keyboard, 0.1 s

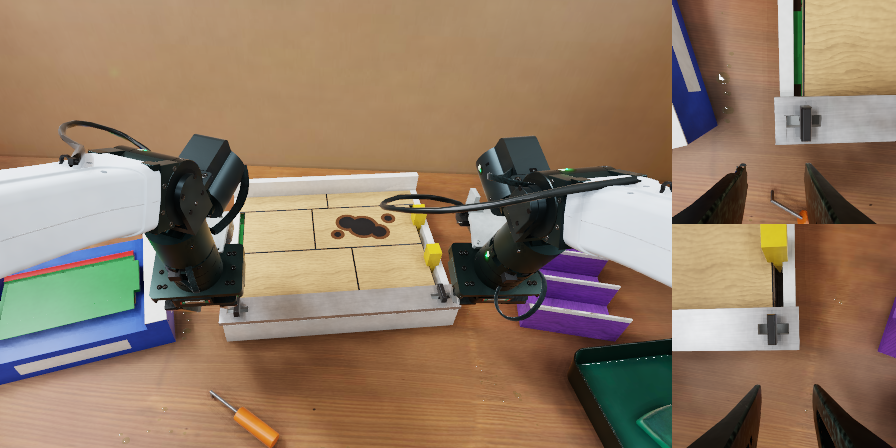R 192 479 373, -8 94 32, 100 6 8, 36. L -147 487 358, 0 98 22, 100 -2 8, 36. Camera 590, 2 69 72, 100 -3 0

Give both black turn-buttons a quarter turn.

R> a1 f2 w5 k1 x1 L> d2 f3 w4 k1 x1
